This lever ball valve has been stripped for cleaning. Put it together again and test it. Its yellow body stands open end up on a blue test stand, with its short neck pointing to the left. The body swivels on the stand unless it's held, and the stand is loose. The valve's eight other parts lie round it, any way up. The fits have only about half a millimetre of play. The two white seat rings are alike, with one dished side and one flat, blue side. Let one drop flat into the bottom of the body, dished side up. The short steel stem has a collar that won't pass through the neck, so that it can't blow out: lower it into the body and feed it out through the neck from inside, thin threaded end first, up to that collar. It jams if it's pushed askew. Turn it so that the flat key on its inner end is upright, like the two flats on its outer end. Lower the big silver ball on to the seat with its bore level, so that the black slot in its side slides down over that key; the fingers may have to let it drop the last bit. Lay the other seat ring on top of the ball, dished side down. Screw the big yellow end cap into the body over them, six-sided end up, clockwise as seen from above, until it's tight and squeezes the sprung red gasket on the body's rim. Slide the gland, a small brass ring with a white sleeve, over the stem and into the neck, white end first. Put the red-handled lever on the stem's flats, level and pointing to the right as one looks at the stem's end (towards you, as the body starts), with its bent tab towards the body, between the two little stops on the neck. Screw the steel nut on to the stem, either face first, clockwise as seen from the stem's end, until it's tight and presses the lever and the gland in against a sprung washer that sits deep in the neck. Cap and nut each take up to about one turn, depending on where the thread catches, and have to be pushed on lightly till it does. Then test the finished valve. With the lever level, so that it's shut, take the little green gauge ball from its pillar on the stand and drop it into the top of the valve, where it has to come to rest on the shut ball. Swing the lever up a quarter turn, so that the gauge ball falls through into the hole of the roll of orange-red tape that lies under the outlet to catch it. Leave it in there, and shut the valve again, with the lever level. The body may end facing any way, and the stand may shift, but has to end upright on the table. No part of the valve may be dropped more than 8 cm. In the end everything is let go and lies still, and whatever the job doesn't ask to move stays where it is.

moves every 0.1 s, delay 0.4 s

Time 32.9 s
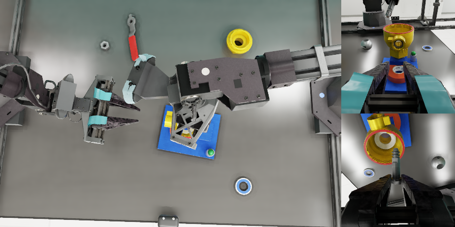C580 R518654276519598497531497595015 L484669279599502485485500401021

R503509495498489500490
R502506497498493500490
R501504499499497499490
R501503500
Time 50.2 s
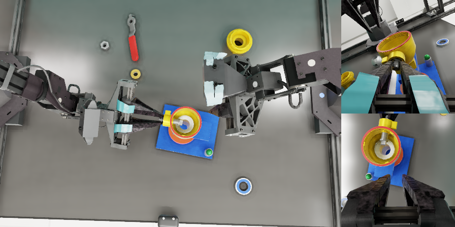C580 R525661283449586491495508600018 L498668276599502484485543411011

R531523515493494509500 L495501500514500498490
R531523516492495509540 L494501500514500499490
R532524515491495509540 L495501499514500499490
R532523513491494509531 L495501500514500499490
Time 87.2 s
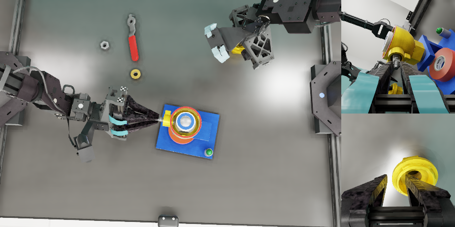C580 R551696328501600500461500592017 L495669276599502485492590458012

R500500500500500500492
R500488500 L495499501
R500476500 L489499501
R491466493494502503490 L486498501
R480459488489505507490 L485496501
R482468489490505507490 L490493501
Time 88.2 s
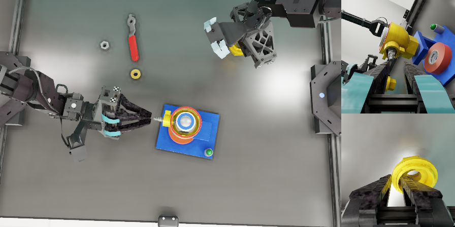C580 R549686323501599489464510593014 L489671276599504485490591459020

R474453481481509511490 L501472515521497497500
R473452481481509511490 L511473516521496497500
R474452481481509511490 L519473517521496497500
R473451481482509512490 L524469515521497496500
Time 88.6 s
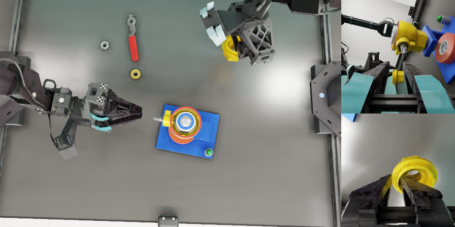C580 R542676316492595470471526592014 L485663279599504486493598479020

R474451480481509512490 L525467515521497496540
R474451480481509512490 L525467515521497496540
R474450480481509511490 L525467514521497496527
R474449481481509512490 L526466514521497496507
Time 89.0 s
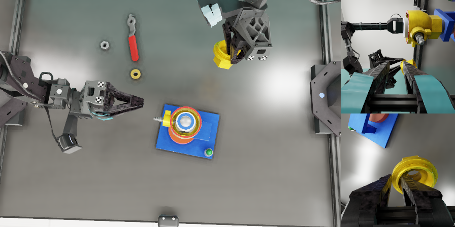C580 R534664308479585451477545587014 L489657283599505490495600507020

R475449480481508512490 L526466515521497495500
R475448478481508512490 L525465515521497495500
R480455482485506511490 L518472512513497496500
R485463486490504509490 L510480507505498496500
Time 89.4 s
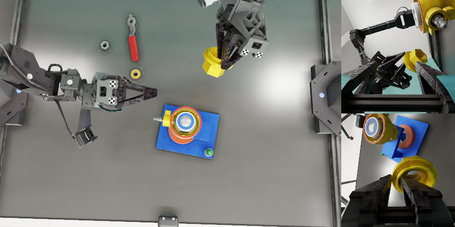C580 R526652301466569436482562577014 L497650287600505493497594534060

R489470491493503508490 L505485504501499497500
R491473494495502507490 L503487504500499497500
R492476494496502507490 L503486503500499497500
R493477495496502507490 L503486504500499496500
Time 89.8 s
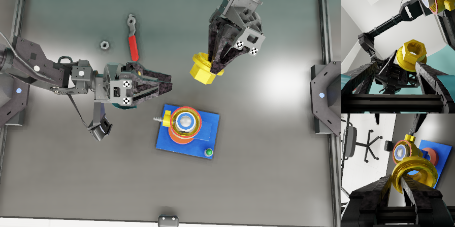C580 R520641295456554428483574565014 L502644290600504496498587550060

R493477494496502507490 L503490503
R494478494497502506490 L502494503
R495479495497501505490 L501496501
R497482496498500505490 L500498500
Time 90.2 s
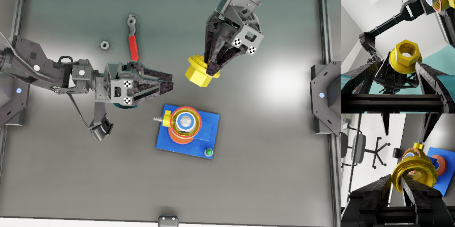C580 R517638293453548426483577561014 L503643290600503496499587550060

R498483498499500505490
R498484499500500505490
R498484499500500505490
R498485499500500505490
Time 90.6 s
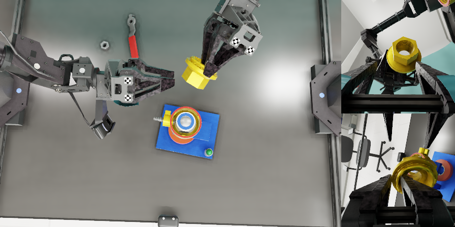C580 R516636292451545425483579559014 L503641291600502497500587550060

R498487499500500504490
R499492499501500503490
R500496500
R500498500
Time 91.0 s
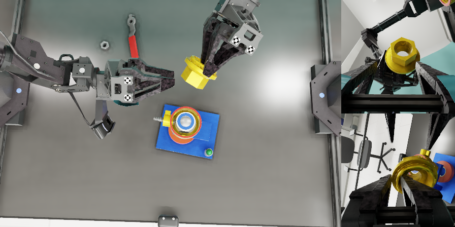C580 R516634292450544425482579559014 L503641291600501497501587550060

hold
hold
hold
L508499502498501497500
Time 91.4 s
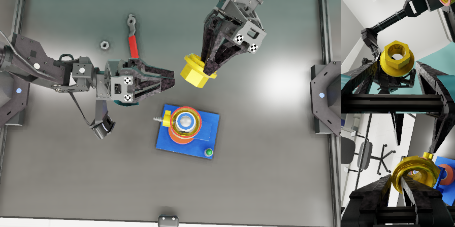C580 R516632292449543426480578559014 L503641291600501497501587550060

L515498503496502495500
L514501503497502496500
L513503503499502497500
L513503501499502498500
L513504501
L510504500499501499500
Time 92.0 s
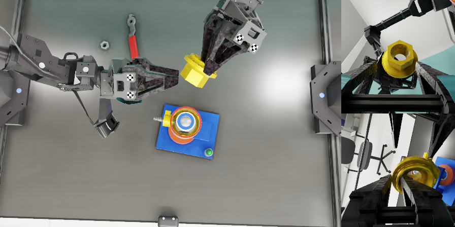C580 R516632292449543426480578559014 L506639291600496495506588547060

L509505500
L509504500
L510505500
L510505500
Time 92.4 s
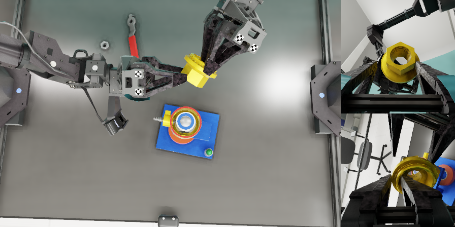C580 R516632292449543426480578559014 L510639291600493493509589545060

L508506500
L505506501
L502506501
L502506500
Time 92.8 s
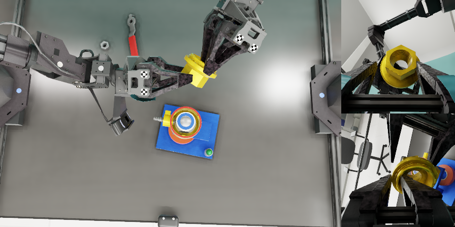C580 R516632292449543426480578559014 L513638291599492493511589545060

L501505500
L501506500
L501505500
L501503500
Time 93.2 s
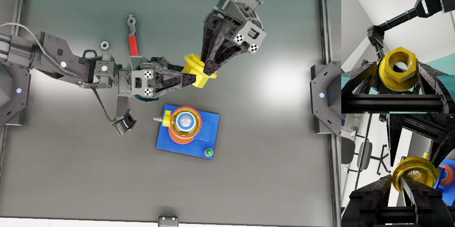C580 R516632292449543426480578559014 L513638291599492493511589545060

hold
hold
hold
hold
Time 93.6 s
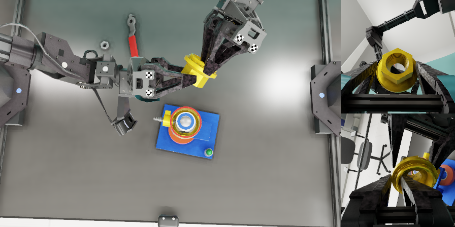C580 R516632292449543426480578559014 L514640291600493493509589545060

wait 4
L500500500500500500472
L500500500500500500472
L500500500500500500483
L500499500500500500489
L500499500500500500489
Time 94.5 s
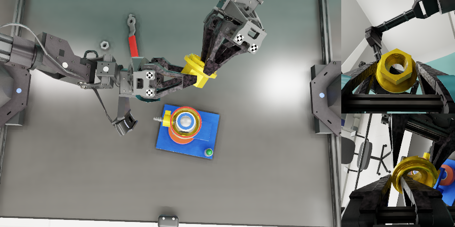C580 R516632292449543426480578559014 L514640291600493493509589545049

L500500500500500500489
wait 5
R500499500500500500514
R500500500499500500513
R500500500499500500510
hold
hold
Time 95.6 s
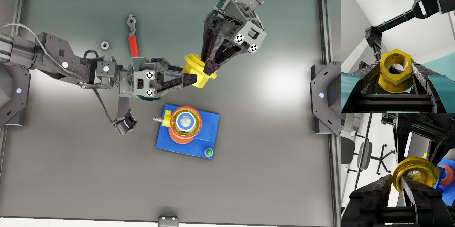C580 R516632292449543426479578559015 L514640291600493493509589545044

hold
R504498506 L490499501
R508494512 L480500501
R511492517 L481502499495499506490
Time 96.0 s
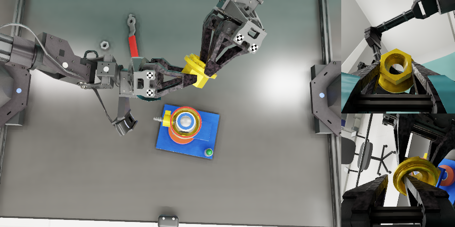C580 R516632292449543426479578559025 L514640291600494493509589545044

R512490519 L487502497491497512490
R512493510508496502500 L493503494487497516490
R513498503514492503500 L495503489485498516490
R513501497518488504500 L497500488484499515490
R513503494519487504500 L498498490484499514490
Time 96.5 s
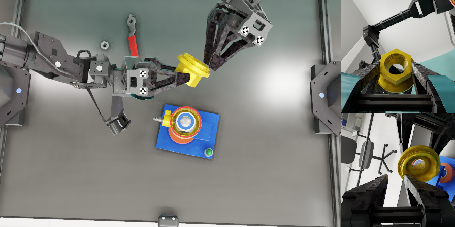C580 R519630295449542425479578558025 L510642293600500496502591541044

R513503492520487504500 L498497491484499514490
R513503492520487504500 L499497491484499514490
R513503493520487504500 L499496490483500514490
R513503493519487504500 L499496490483500514490
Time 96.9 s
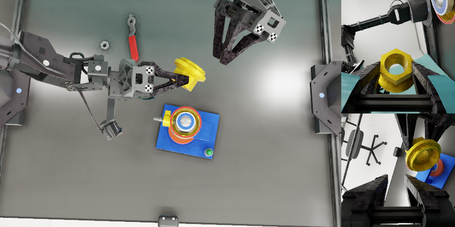C580 R523630296456554428469566569025 L509645290598521498480595524044

R513503494520488504536 L498496491483500513490
R512504494520488504536 L498495492483500513490
R512503494520488504524 L499495495483500513490
R511504495519488504506 L499495495483500513490
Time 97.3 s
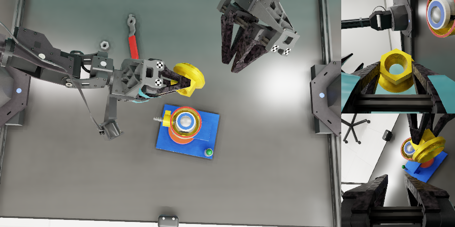C580 R528631293464568436454547576025 L509647287592539493461592505044

R511504495519488504500 L499497495483501513490
R511505495520488504500 L499500495482501514490
R510505494520488503500 L500503494482502514490
R508508494520488503500 L500504494482502514490
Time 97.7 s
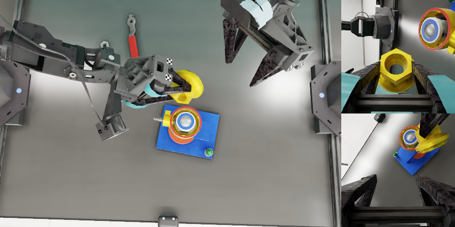C580 R533631290469580448441527576061 L508647285584552484446583487044

R500511492520488503500 L500503494482503514490
R493514491520488503500 L499502493481503514490
R485517488519488502500 L499503493481503514490
R479518487520488502500 L499502493481504513490
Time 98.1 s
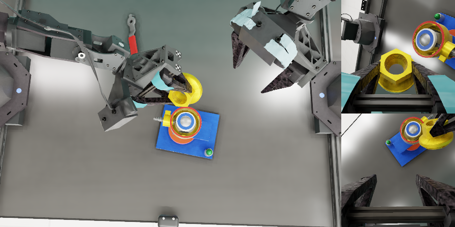C580 R536632288471589463428506570061 L508648283574561472433568472044

R474518486520488503500 L501502491481505513490
R472517486520488504500 L501501490481506512490
R473518486520489504500 L503501488481507512490
R472517486520489504500 L504501486481507512490
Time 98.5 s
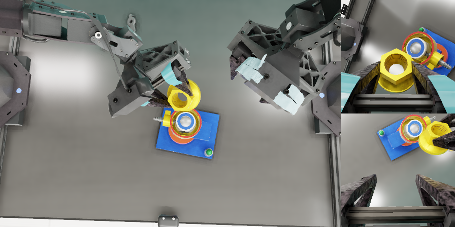C580 R534635284472594480418488556061 L507649281562565456421548461044

R480512491513494502500 L503500490487505508490
R482511493512494502500 L502498490488505506490
R482511494512495503500 L502498490488505506490
R482512492513494503500 L502498490488505506490
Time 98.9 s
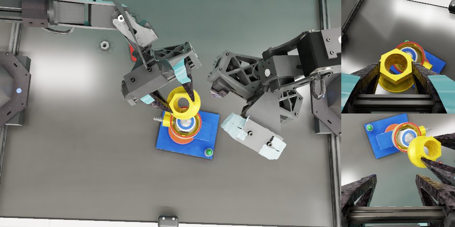C580 R526640278469595497412473538061 L508651278548563439413526458044

R487509493509496502500 L502497493492503504490
R488508495507497501500 L501496494493503503490
R488507497507498501500 L501495494493503503490
R488507496507497502500 L501496494492503503490
